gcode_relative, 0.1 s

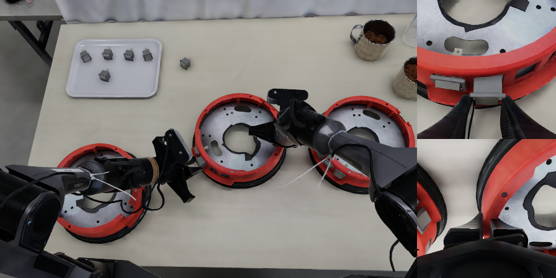R 338 -104 63, 27 -2 -96, 5 100 0, 8. L 262 103 55, 36 -58 -73, -85 -53 0, 24. Camera 0 1 853, 38 8 -92, 6 -100 -7

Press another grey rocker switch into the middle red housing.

T1 G91 G1 X0.0 Y0.0 Z0.0 A0.3 B0.0 C0.0 S0.0
T2 G91 G1 X0.3 Y-0.6 Z0.9 A0.2 B0.1 C0.1 S16.8
